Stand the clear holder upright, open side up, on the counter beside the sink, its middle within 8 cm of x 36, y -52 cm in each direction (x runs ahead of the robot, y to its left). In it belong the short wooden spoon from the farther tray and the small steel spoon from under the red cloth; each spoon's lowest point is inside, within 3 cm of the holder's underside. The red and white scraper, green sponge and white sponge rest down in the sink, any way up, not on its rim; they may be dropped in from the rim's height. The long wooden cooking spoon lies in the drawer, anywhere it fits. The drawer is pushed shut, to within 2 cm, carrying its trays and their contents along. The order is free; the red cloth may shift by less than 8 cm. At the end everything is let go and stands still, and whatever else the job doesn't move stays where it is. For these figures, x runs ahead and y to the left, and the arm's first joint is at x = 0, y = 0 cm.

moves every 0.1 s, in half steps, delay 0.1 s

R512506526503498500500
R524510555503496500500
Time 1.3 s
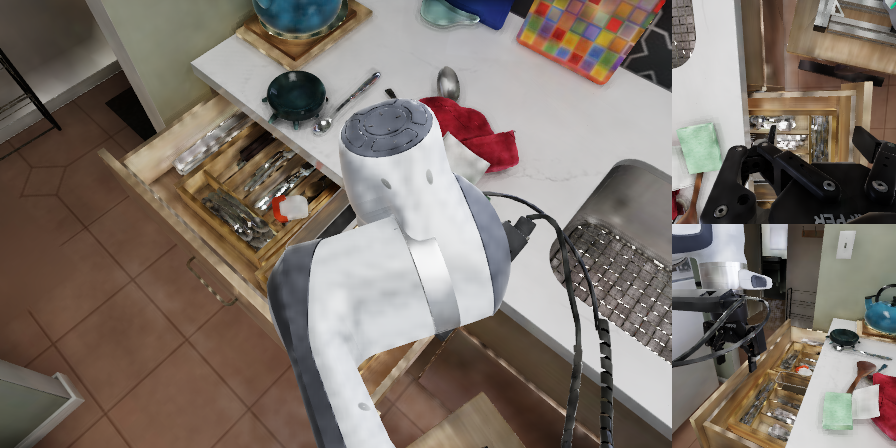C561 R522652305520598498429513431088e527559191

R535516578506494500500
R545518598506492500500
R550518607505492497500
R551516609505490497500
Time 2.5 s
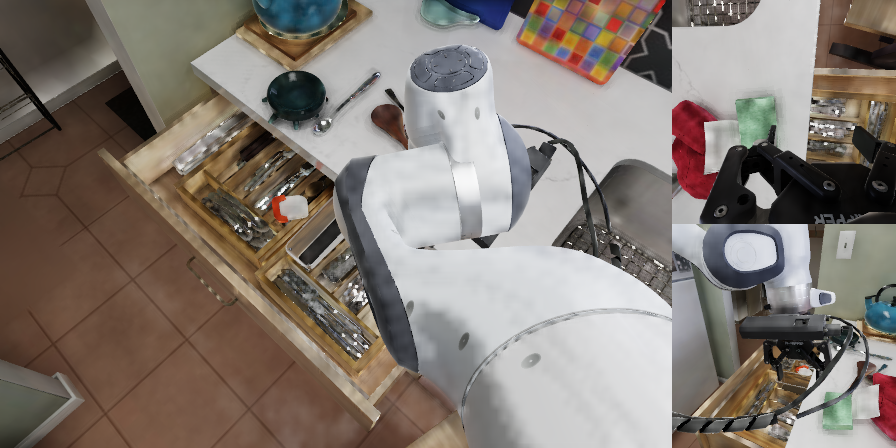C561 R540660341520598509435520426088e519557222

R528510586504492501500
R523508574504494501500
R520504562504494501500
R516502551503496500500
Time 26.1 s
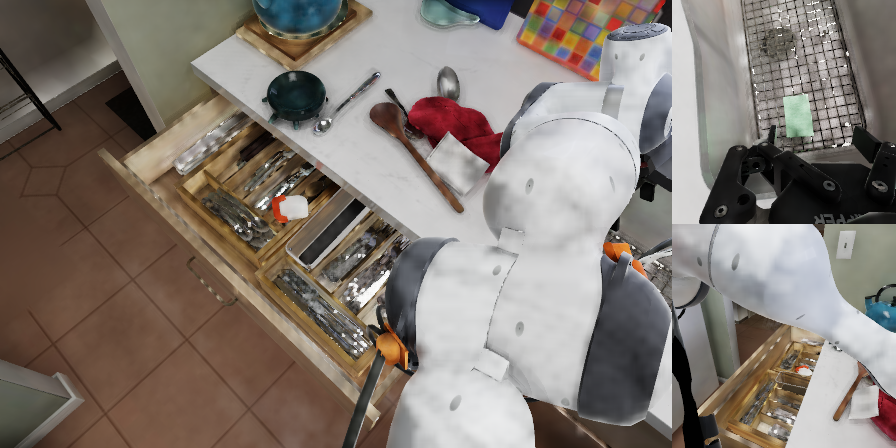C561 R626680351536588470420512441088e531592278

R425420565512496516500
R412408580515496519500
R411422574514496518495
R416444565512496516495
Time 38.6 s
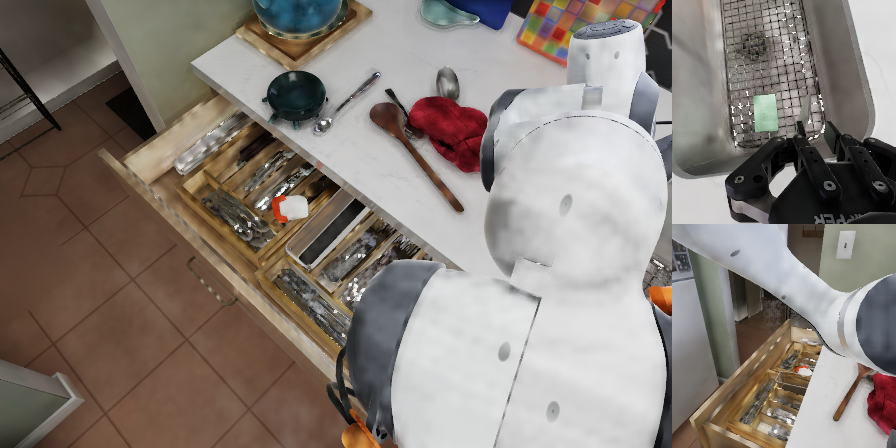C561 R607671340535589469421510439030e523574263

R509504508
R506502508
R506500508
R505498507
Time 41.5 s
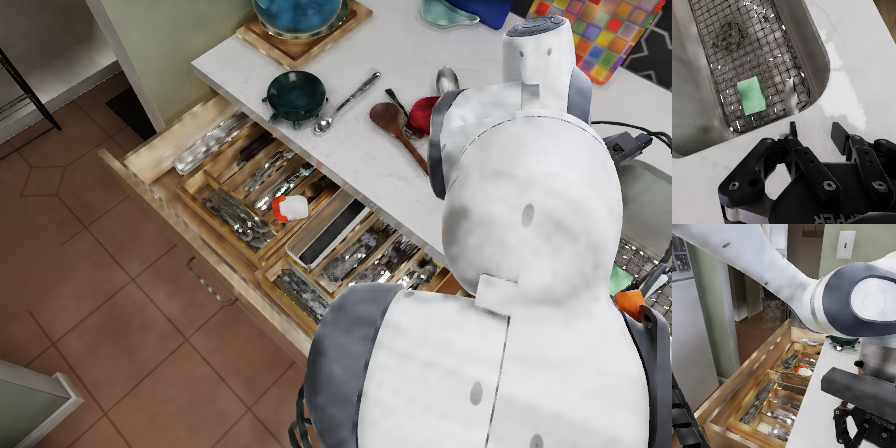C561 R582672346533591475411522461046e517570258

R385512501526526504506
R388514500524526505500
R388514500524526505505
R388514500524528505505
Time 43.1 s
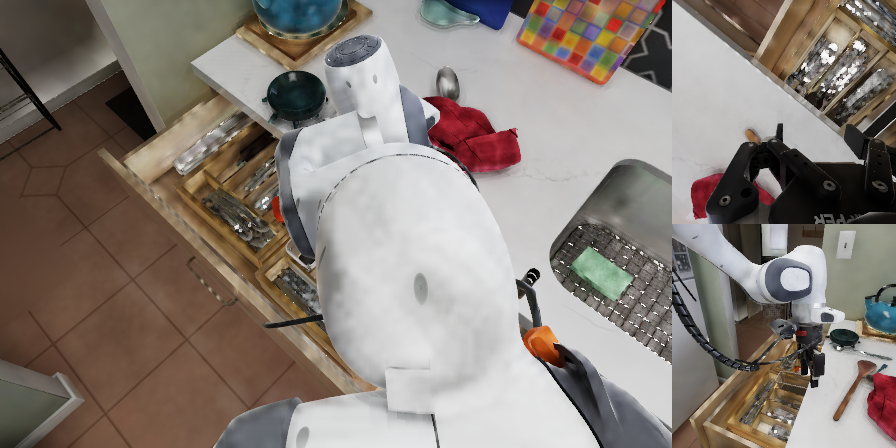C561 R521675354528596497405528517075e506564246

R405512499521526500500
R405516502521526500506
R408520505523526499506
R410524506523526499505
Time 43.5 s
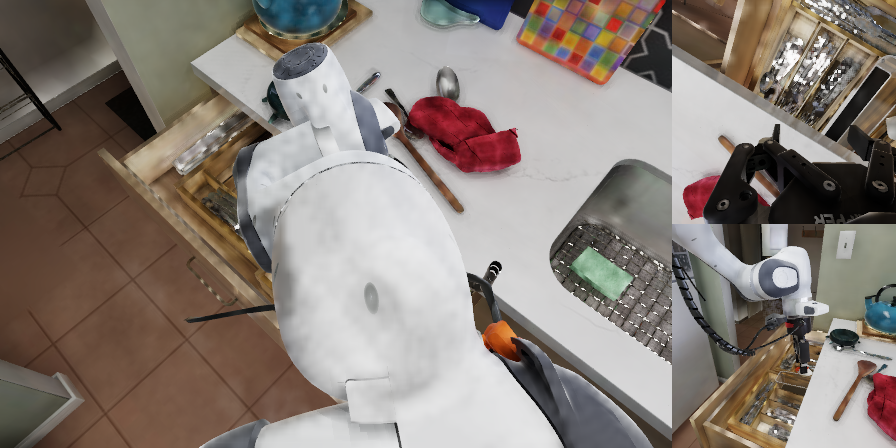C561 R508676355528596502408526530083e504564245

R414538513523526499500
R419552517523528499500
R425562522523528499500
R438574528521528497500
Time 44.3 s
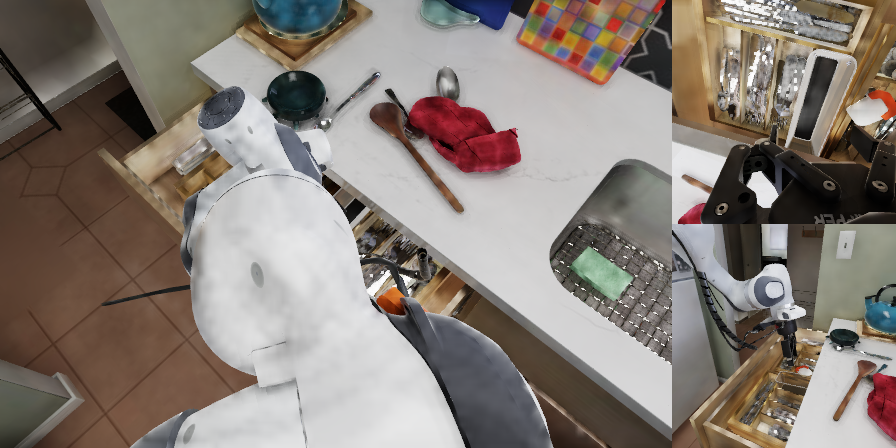C561 R486688360530594512419519555085e494568251

R483538525511512496500
R489532522510510498500
R490528521510508498500
R493526517510506498500
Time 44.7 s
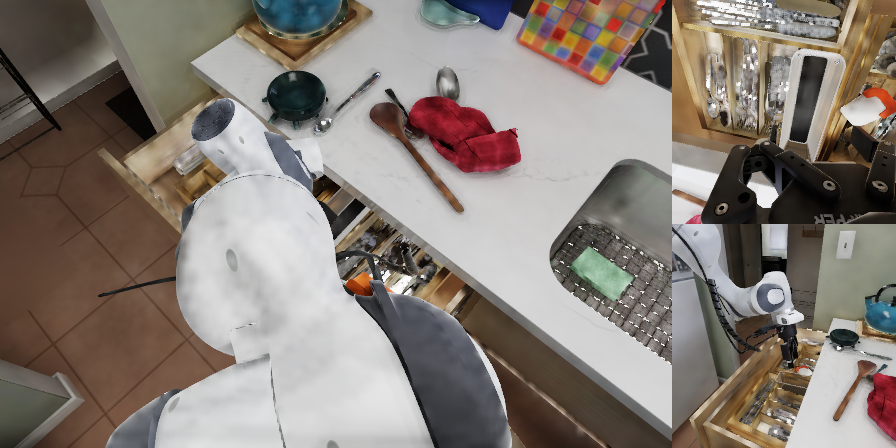C561 R483694362531594514423517561085e491572254

R494526516508506497500
R492524515508506497500
R492524515507506498500
R495520514507504498500
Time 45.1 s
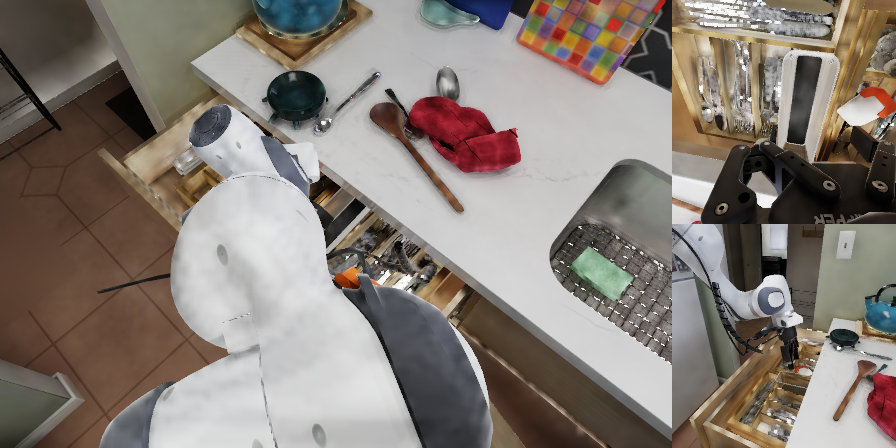C561 R482696363532594515424516563085e490573256

R499516513505502497500
R502512510
R502508507
R502506507
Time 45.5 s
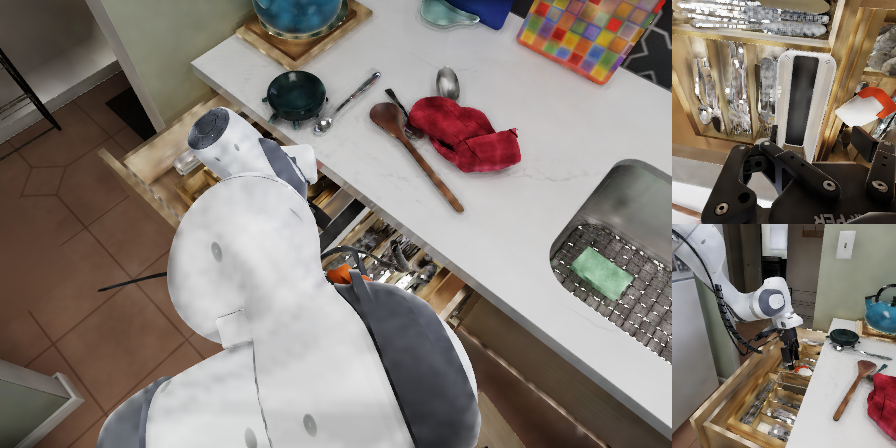C561 R481697364532593515425516564085e488574257

R502506507
R502506504
R500506503
R502504501
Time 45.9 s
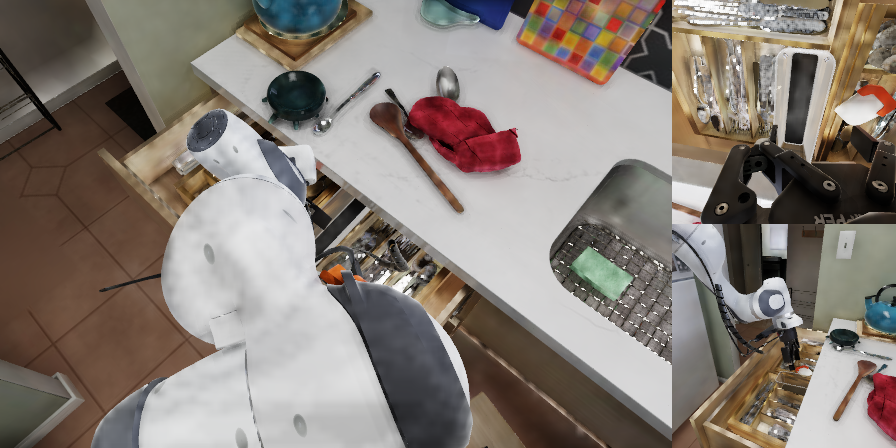C561 R481698365533593517425515564085e488575257

hold
hold
hold
hold
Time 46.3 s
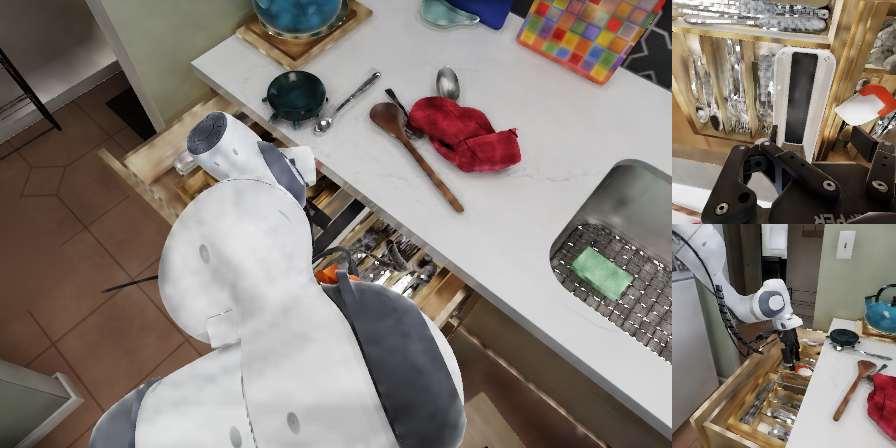C561 R482698365534593517425515565085e487575257

hold
hold
R494522516500504500460
R488546532500510500460
R486564543499512502460
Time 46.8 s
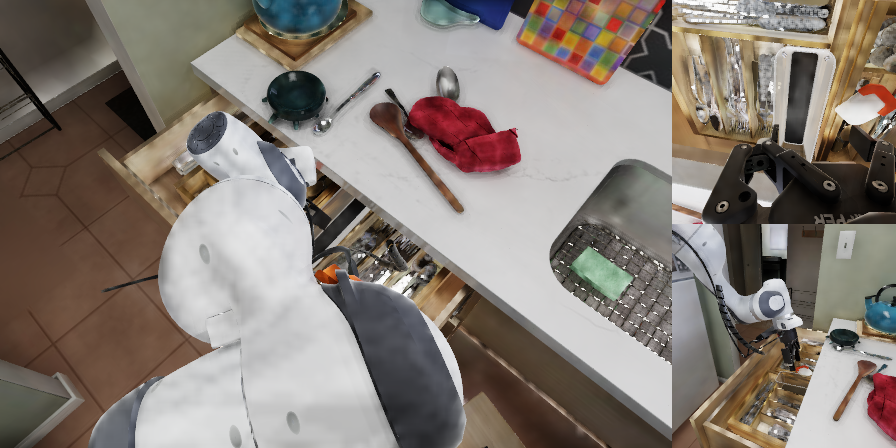C561 R482699366534592517426515565073e486577258

R493576542499510502469
R502578534497508503478
R507568525497506503487
R507556519498504506500
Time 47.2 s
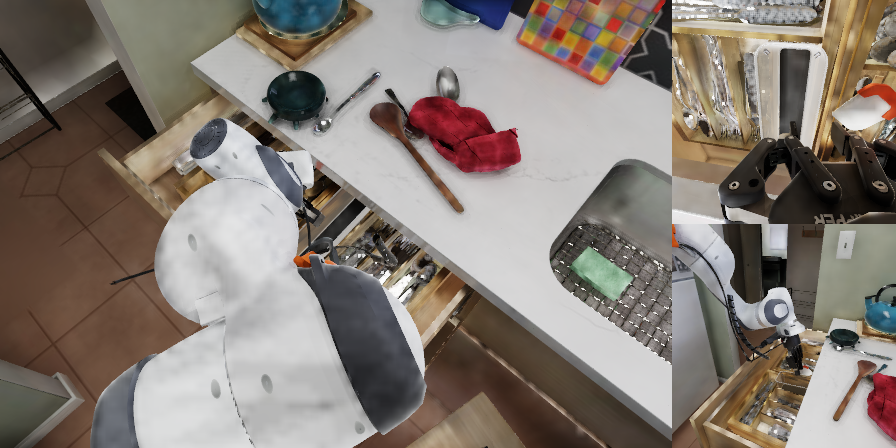C561 R482707370536592517428516567044e483582263

R502538513498504506500
R495524509498504506500
R490514505498504506460
R489508504498504509460
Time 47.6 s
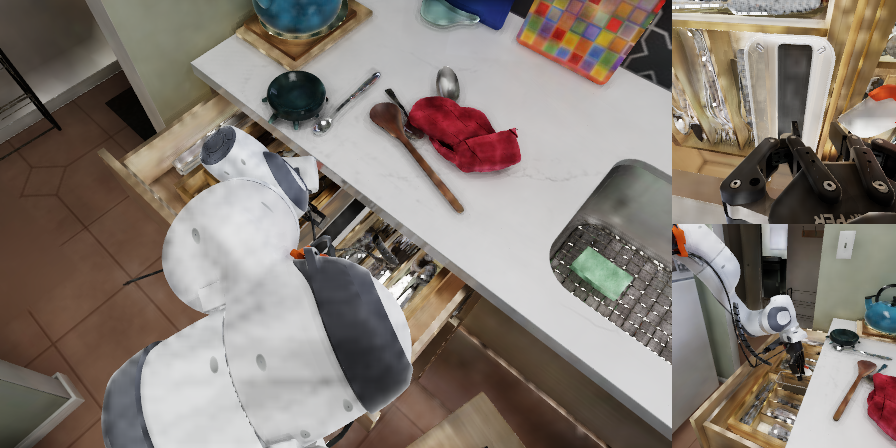C561 R484712372537591517428517568040e482586266

R492508501498504509460
R493508499496504507470
R493508499498502506479
R494508500498502506488
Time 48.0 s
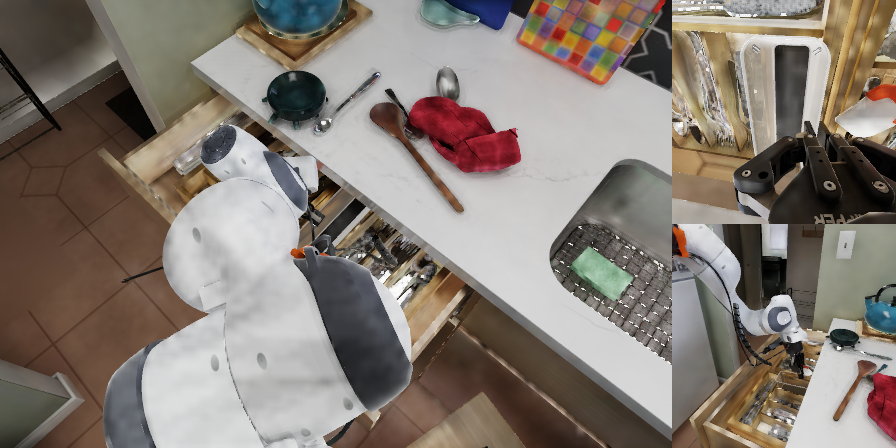C561 R483713372536592516429516569008e482586266

R494506500
R494506500
R494506500
R493506502
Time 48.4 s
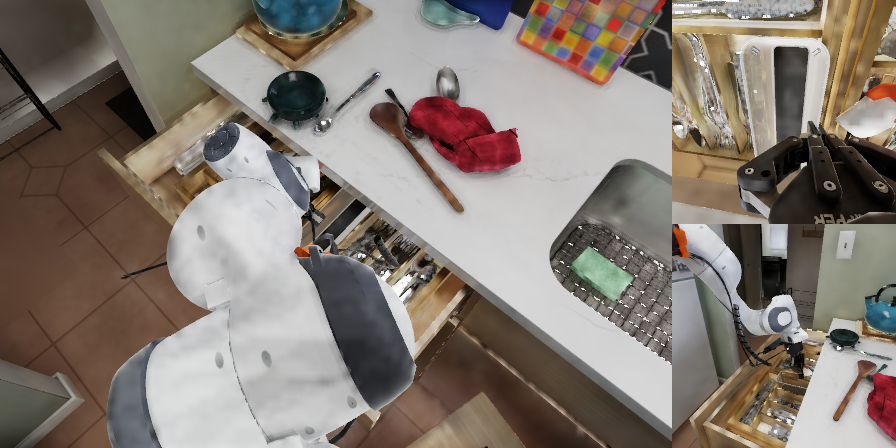C561 R483713372535592515430515569004e483586267

R492506501
R492504501
R492504501
R500484503487498512496
R508464507475498523496
R509452511471498527496
R514442515471496527496
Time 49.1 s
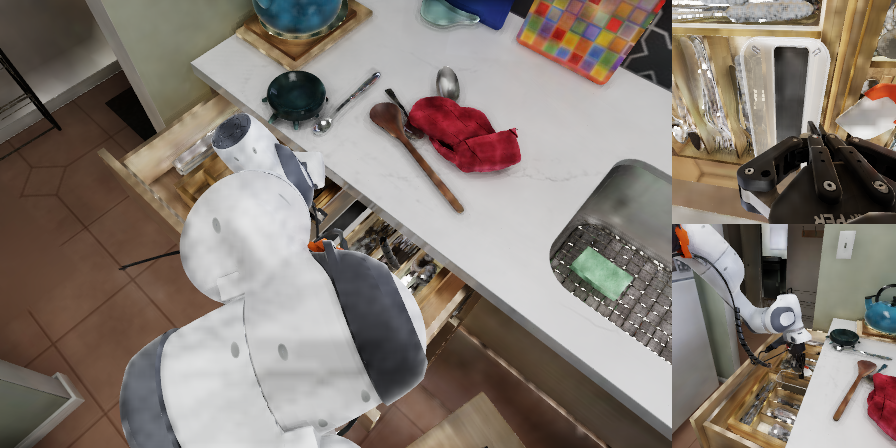C561 R484712372527596507429515569004e486586268

R500448500481496518496
R485462481486496509496
R464472456493496502496
R442478433496496499496
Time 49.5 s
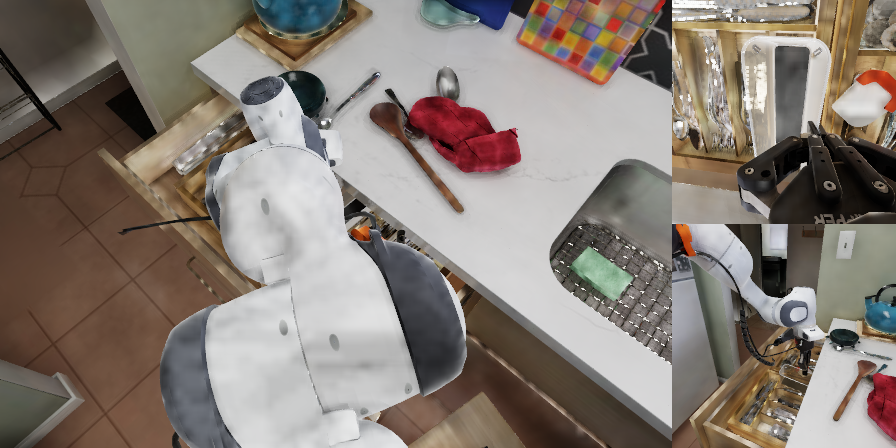C561 R485707374519598501428514568004e491585270

R431476418
R426464409
R424452407504498495496
R432446411505498494496
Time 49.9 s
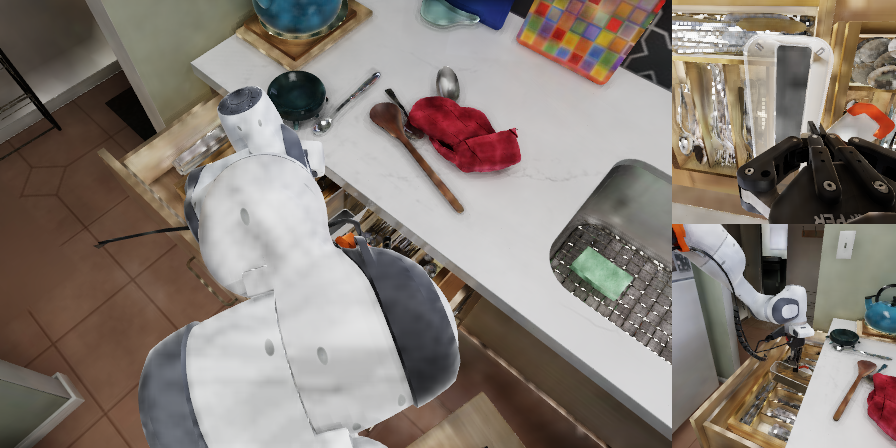C561 R474707364519598498427515567004e489581265

R448410425511498491496
R465376440513498488496
R486378456512498489496
R507392458508500488496
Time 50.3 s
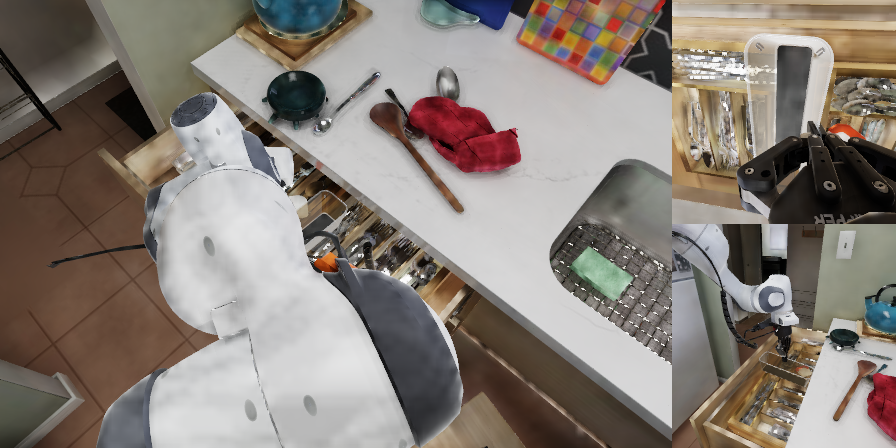C561 R463695358521598504426513566004e488575258

R523430464504502490496
R531464471502502489496
R531486474501502490496
R527494476501502490496
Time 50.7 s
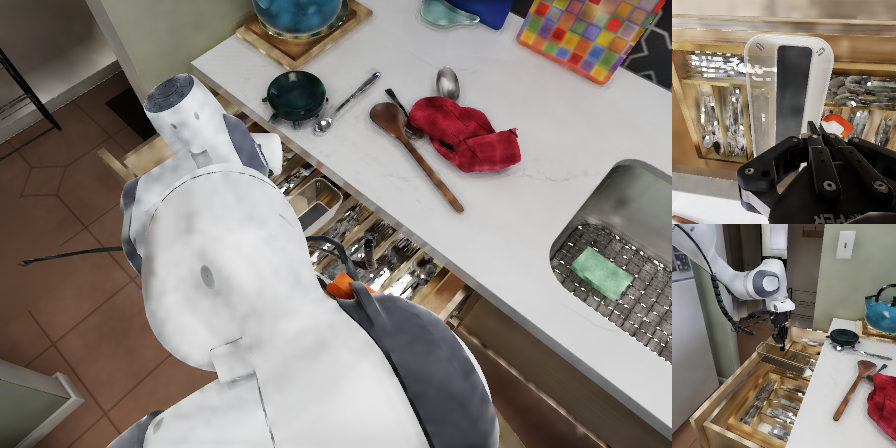C561 R464687357521598505426513566004e490571253

R523494477501502490496
R520490480502502491496
R516490482501502493496
R510488485
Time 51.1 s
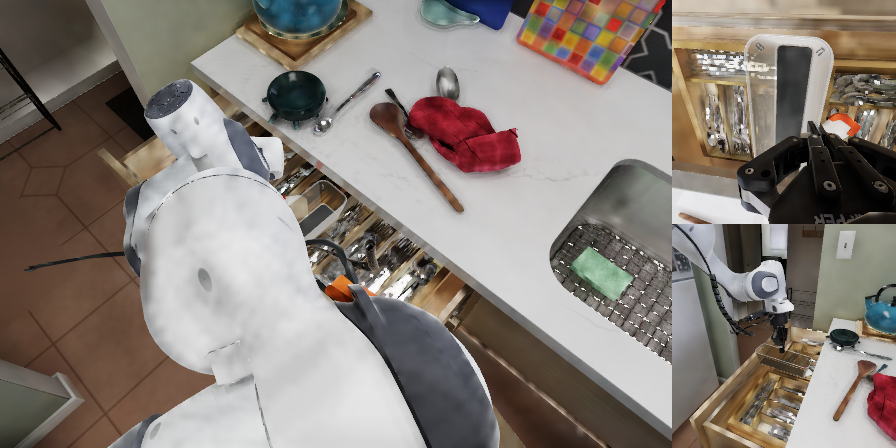C561 R465687355524597506427514567004e490571252

R508490491
R504494495
hold
hold
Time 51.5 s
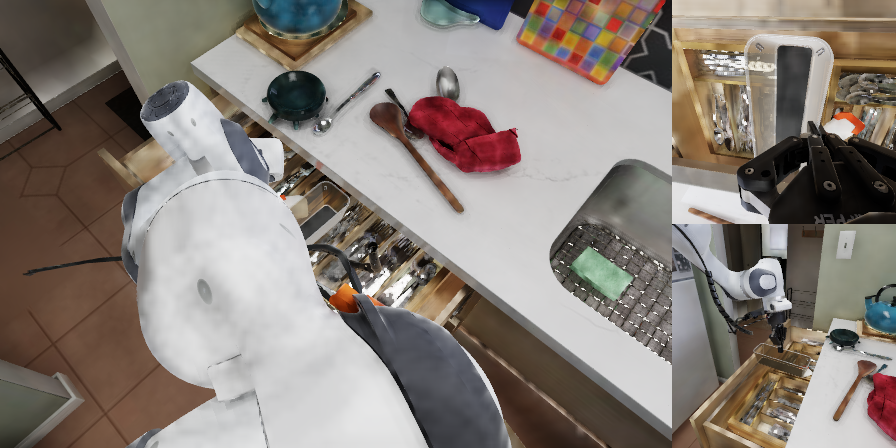C561 R467686353525597505428515567004e491569250

R499504504
R499504504
R499504504
R499504504
R499504504
R499504504
R499504504
R527480481
R555454458501496498496
R584430435
R599410414
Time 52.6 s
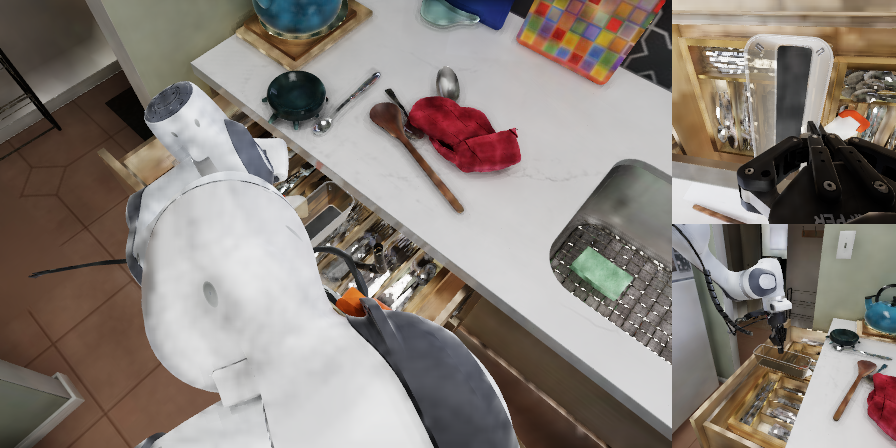C561 R472683352528596506428517567004e494567246

R604400402502494501496
R605400398500492503496
R600418410500492503496
R596436424500492503496
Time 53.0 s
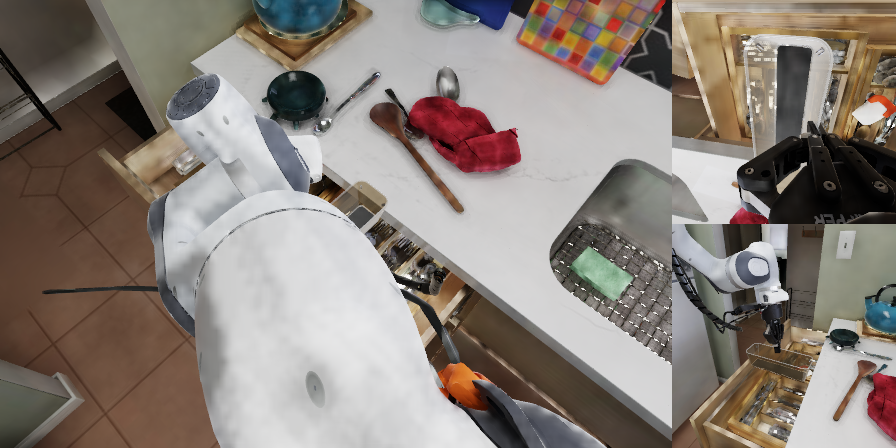C561 R485671343529595507428517567004e503560236

R592450440500492503496
R594466460500492503496
R595474474500492503496
R595480485500494503496
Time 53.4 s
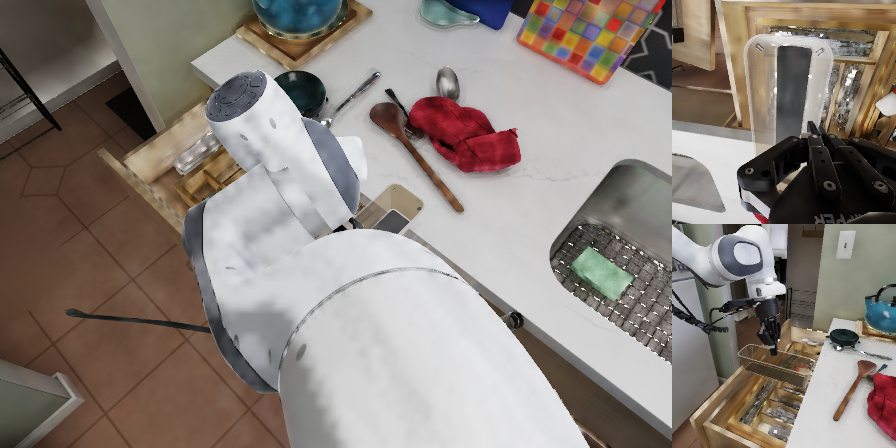C561 R499664336529595507427517566004e513557225

R596486499500494503496
R594492511500494503496
R592496519500494503496
R591500527503494503496
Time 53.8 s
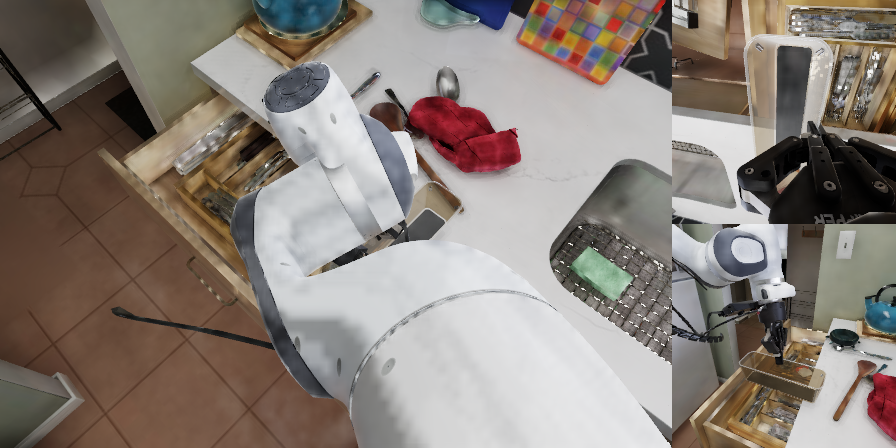C561 R514662336529595506427518566004e517556221

R591500529503494503496
R592502535503494503496
R593502536502494501496
R593502542503494500496
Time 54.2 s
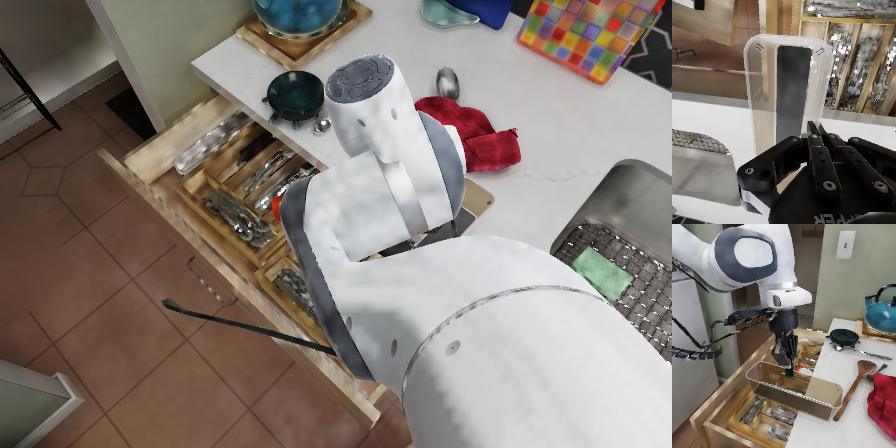C561 R530662338528596506427517566004e519557222

R594502545503494500496
R594502548
R593504549
R593506549
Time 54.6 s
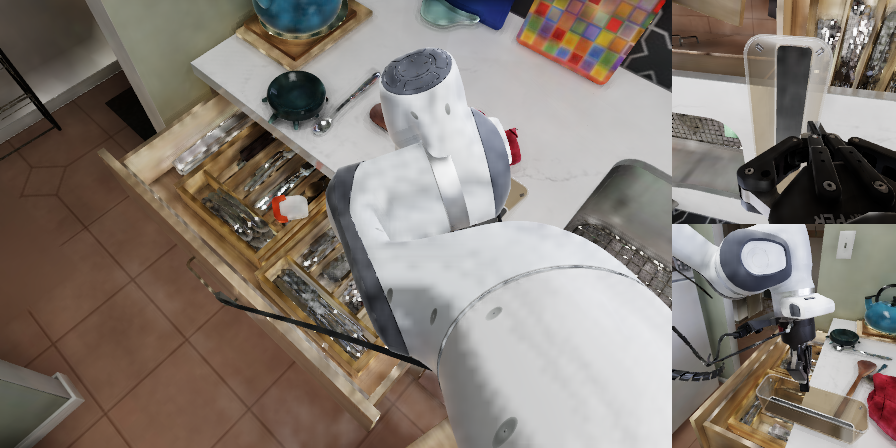C561 R542662341529595507427518565004e519557225

R589512554
R585518558
R578522557
R560520553
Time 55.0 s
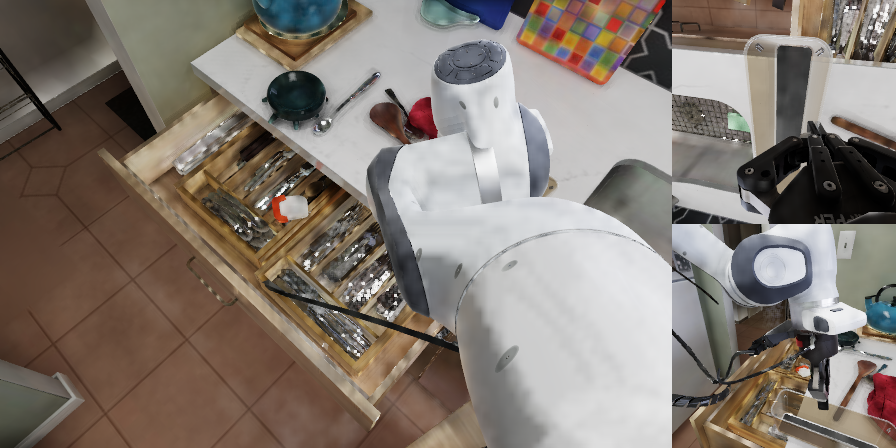C561 R557664346529596507426518565004e518558232

R549520548
R539520547
R534518543
R530516539
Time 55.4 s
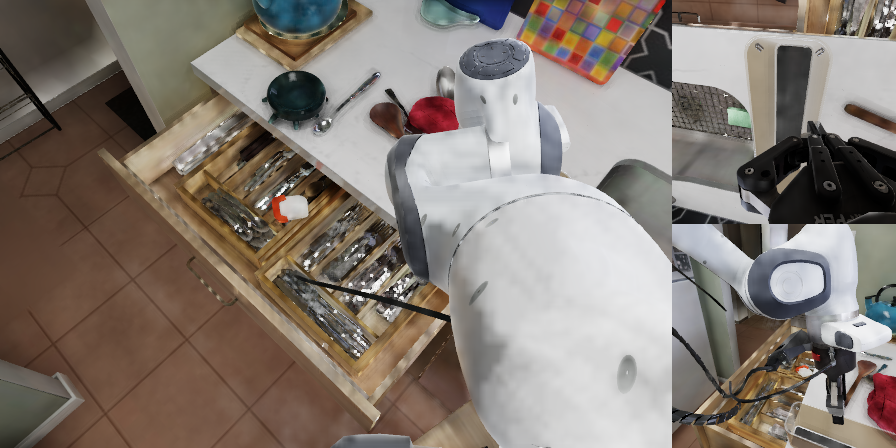C561 R563667350529595506426518565004e516560238

R527514537
R524512534
R517506529
R514508526
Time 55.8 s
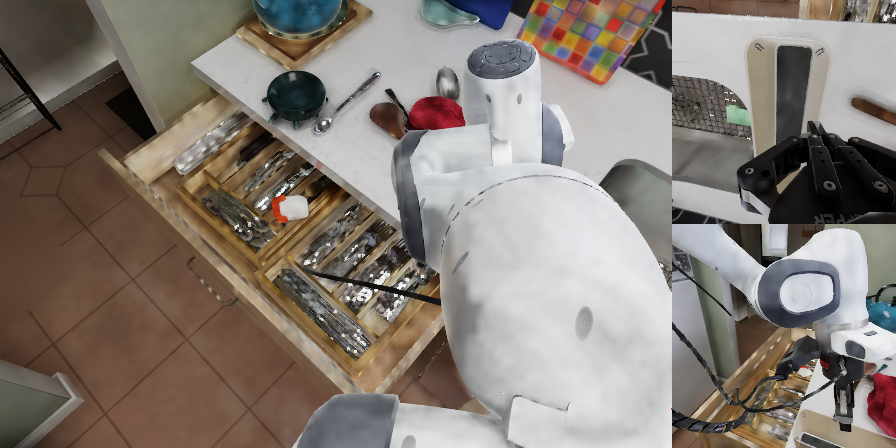C561 R566669352529595506426519565004e515562242

R511512523505498504496
R510516522505498504496
R508512521505498504496
R508508521503496503526
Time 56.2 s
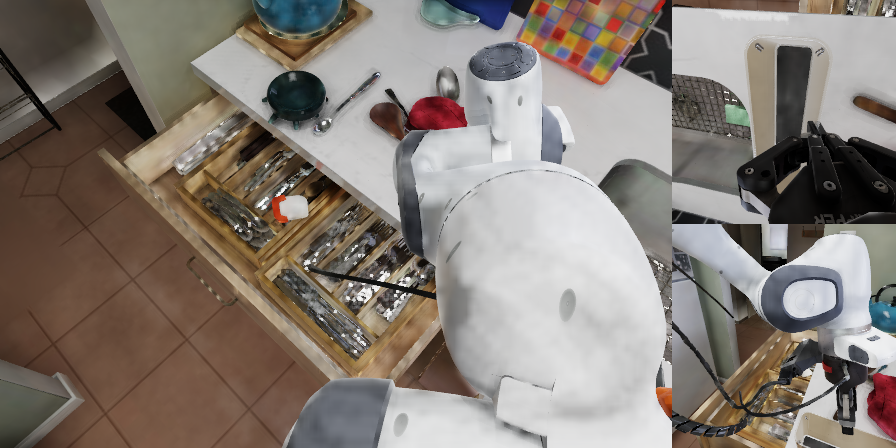C561 R566671353529595506427518565004e515562244

R507508517503496503526
R507508517503496503525
R507506517505498504516
R507504517505498504507
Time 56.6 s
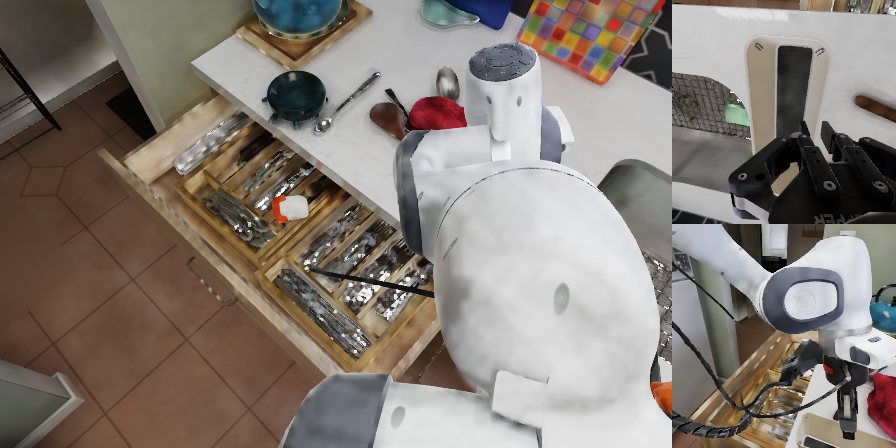C561 R566671353529595506426518565030e515563244

R507502514
R502502510
R498502506
R495500503
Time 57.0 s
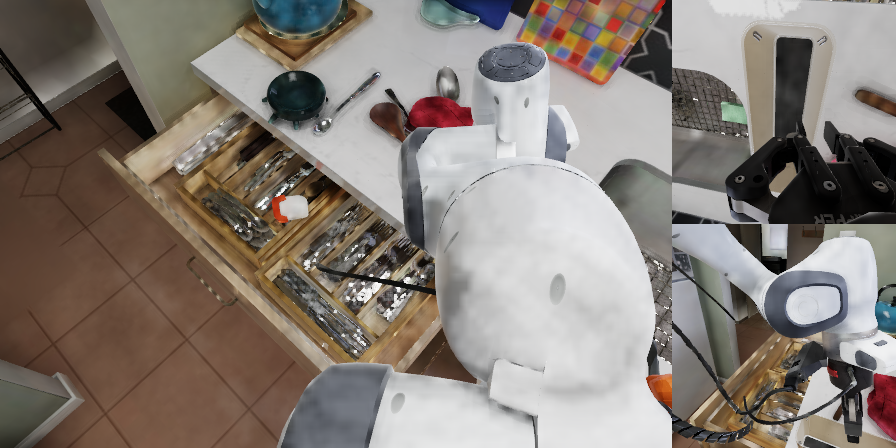C561 R568672355528596508425517565030e515563245

R496500502
hold
hold
hold
